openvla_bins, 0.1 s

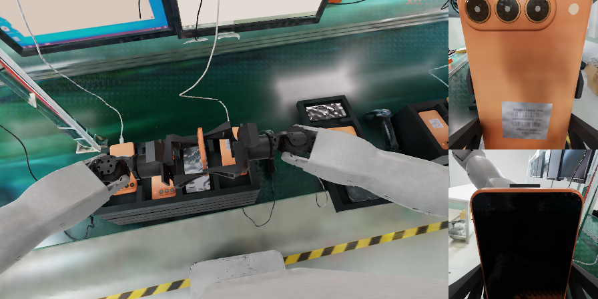R -42 9 508, -99 12 -11, -15 -94 30, 75. L -58 22 541, 99 -13 6, 14 94 -30, 75. Base. Head -9 63. Camera 803, -1 -45 -89

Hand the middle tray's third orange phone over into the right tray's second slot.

128 128 128 128 128 128 98 128 128 128 128 128 128 113 128 128 128 128 128
